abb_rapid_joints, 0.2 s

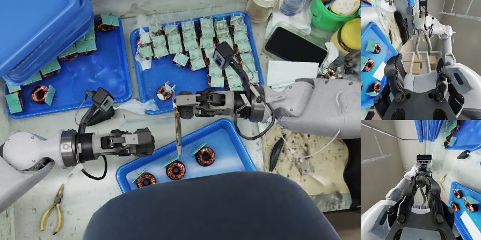R joints -175 50 130 -93 81 -51 24, 372 -14 227, 14 99 1, 1 1 -100, 23. L joints 43 -34 -10 -96 -56 -32 -44, 300 53 230, 0 -100 0, -1 0 100, 80. Camera 187 4 1034, 18 -2 -98, -11 -99 0
T_ROB_R: MoveAbsJ [-175.0,50.1,130.1,-92.5,81.2,-51.2,23.7], vmax, fine, tool0;
T_ROB_R: g_MoveTo 23.4;
T_ROB_L: MoveAbsJ [42.9,-33.6,-9.6,-96.4,-56.0,-32.4,-44.0], vmax, fine, tool0;
T_ROB_L: g_MoveTo 80.2;

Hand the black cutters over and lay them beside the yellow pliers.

T_ROB_R: MoveAbsJ [-175.2,50.4,129.7,-92.4,81.2,-51.3,23.4], vmax, fine, tool0;
T_ROB_R: g_MoveTo 0.0;
T_ROB_L: MoveAbsJ [43.0,-33.8,-9.5,-95.9,-56.1,-32.4,-44.1], vmax, fine, tool0;
T_ROB_L: g_MoveTo 81.1;
